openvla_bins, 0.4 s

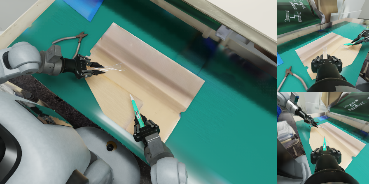R 0 91 920, -28 -48 83, 93 -35 11, 17. L -142 -89 974, 75 4 66, 21 93 -30, 22. Camera 961, 0 -31 -95

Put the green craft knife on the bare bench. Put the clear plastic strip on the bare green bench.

129 128 129 128 128 128 0 128 128 128 128 128 128 0
